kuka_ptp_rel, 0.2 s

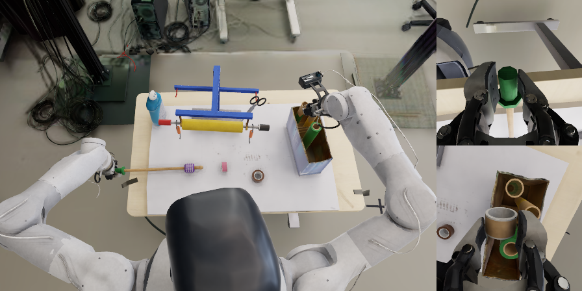R joints 45 -39 -52 -81 25 -3 56, 556 -351 260, 45 16 -88, 34 -94 0, 37. L joints 5 -26 27 -88 -126 47 27, 413 408 20, 9 1 -100, 100 3 9, 22. Camera 8 -3 1213, 40 -1 -92, -2 -100 1

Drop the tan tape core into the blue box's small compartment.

R: PTP_REL {A1 -1.58, A2 -0.25, A3 -0.04, A4 0.52, A5 -0.21, A6 0.27, A7 -1.07}
R: GRIP(0.0)
L: GRIP(0.0)
